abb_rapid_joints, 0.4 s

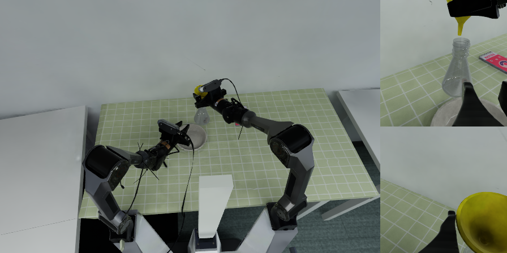R joints 30 106 -69 7 -12 -9, 486 -43 205, 84 42 -36, 45 -89 3, 68. L joints -36 99 -31 -1 -53 1, 354 48 149, 81 -55 -21, -57 -82 0, 28. Camera -187 35 930, 57 -1 -82, -6 -100 -3
T_ROB_R: MoveAbsJ [29.6,106.2,-69.3,7.3,-12.1,-8.5], vmax, fine, tool0;
T_ROB_R: g_MoveTo 68.4;
T_ROB_L: MoveAbsJ [-35.6,98.8,-31.3,-1.4,-52.9,0.6], vmax, fine, tool0;
T_ROB_L: g_MoveTo 28.1;

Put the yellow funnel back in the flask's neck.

T_ROB_R: MoveAbsJ [29.7,110.3,-65.7,5.4,-18.3,-6.8], vmax, fine, tool0;
T_ROB_R: g_MoveTo 64.4;
T_ROB_L: g_MoveTo 27.9;
